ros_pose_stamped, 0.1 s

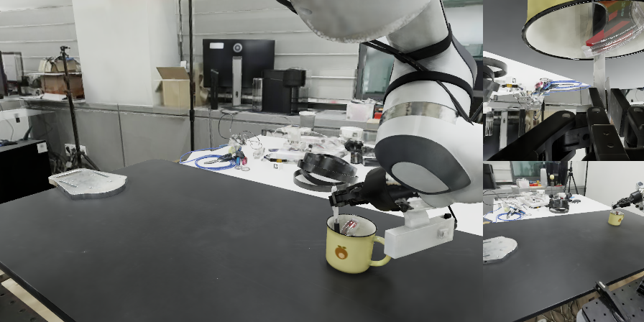R 626 -262 128, 44 74 -51, -85 52 1, 13. Camera 2 -449 399, 79 53 -29, 56 -83 0
pose: {position: {x: 0.6258, y: -0.2619, z: 0.1280}, orientation: {x: -0.423, y: 0.759, z: 0.248, w: 0.428}}
gripper: {position: 0.0131}

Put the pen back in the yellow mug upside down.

pose: {position: {x: 0.6296, y: -0.2653, z: 0.1112}, orientation: {x: -0.434, y: 0.765, z: 0.236, w: 0.414}}
gripper: {position: 0.0000}
